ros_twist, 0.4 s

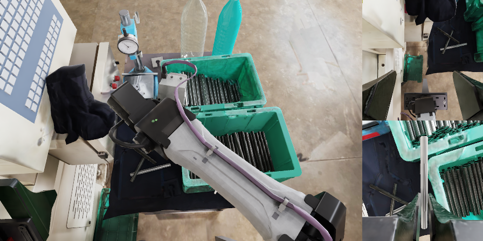R 342 4 186, 62 -20 -76, -26 -96 4, 10. L 155 234 369, 81 -1 -59, -1 -100 0, 87. Camera 107 -10 706, 43 -2 -90, -5 -100 0

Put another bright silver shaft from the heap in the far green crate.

right_twist: {linear: {x: 0.125, y: -0.073, z: 0.010}, angular: {x: -0.02, y: 0.01, z: 0.32}}
right_gripper: {position: 0.000}
left_twist: {linear: {x: 0.000, y: 0.000, z: 0.000}, angular: {x: 0.00, y: 0.00, z: 0.00}}
left_gripper: {position: 0.087}
